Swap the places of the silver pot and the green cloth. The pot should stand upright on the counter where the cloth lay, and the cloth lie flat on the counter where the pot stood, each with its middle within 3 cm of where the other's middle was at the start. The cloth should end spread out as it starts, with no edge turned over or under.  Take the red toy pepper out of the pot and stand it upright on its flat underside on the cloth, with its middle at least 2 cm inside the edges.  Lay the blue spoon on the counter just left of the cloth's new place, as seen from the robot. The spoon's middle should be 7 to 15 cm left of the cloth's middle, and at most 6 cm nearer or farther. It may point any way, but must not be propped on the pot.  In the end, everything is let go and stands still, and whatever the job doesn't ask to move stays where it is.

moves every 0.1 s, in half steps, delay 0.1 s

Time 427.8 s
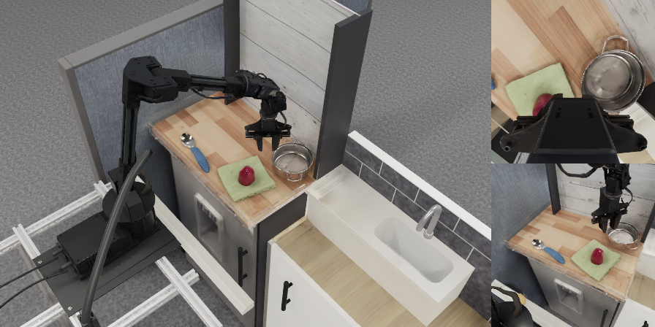C547 R515712460501600501400501498024

R511514502
R510512503
R511510502
R511508502
R511510502
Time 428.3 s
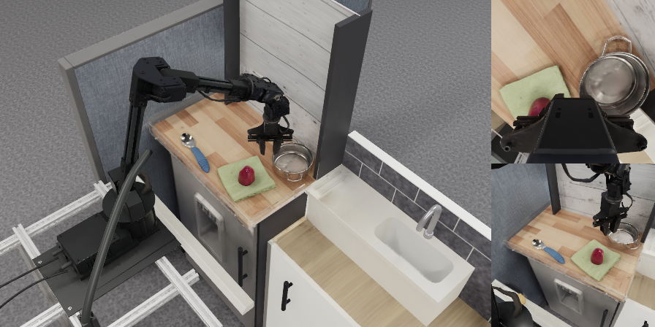C547 R516716461499600500400498498022

R511504502
R509500501
R508496499
R506494500
R507494502
R506496500
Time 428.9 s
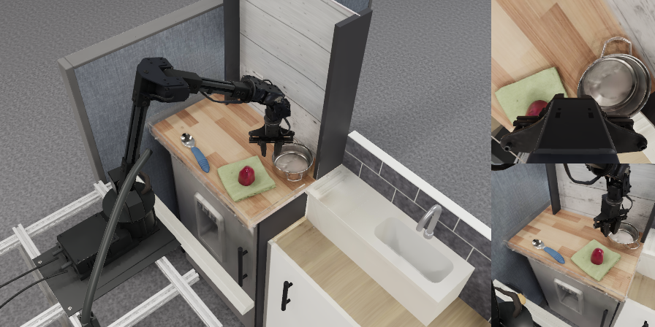C547 R516718461499600500400499498022

R504496500
R504498499
hold
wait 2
R504524494
R506548489
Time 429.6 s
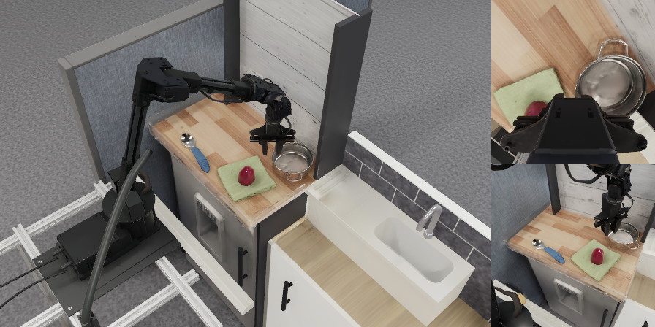C547 R517718462500600500400500498022

R503554490
R496546491
R497526493499500503478
R495512493499500503478
R496504495501500502490
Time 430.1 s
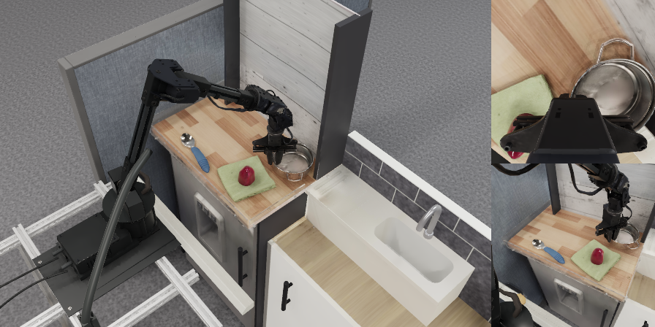C547 R519726462501600501400501498008

R495506493499502503495
R495506493499500503495
R495504493499500503495
R496482495
R496458495
R497448497
